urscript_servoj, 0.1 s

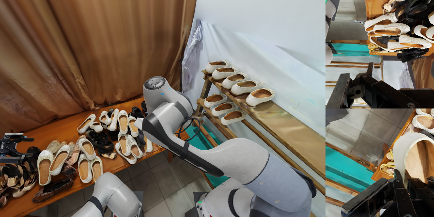R joints 27 -25 23 -107 1 87 80, 259 67 504, 13 -6 -99, 53 85 2, 9. L joints -37 -63 72 -85 14 63 89, 174 693 465, 36 -61 -71, 86 51 0, 88. Camera -129 70 1092, 68 -2 -73, 0 -100 3
servoj([0.4726, -0.4323, 0.4014, -1.8710, 0.0120, 1.5168, 1.3985]) # right
rq_move(230) # right
servoj([-0.6405, -1.1050, 1.2552, -1.4761, 0.2508, 1.1072, 1.5556]) # left
rq_move(0) # left

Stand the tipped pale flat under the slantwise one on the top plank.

servoj([0.4096, -0.5471, 0.3078, -1.8037, 0.0451, 1.3340, 1.4730]) # right
rq_move(255) # right
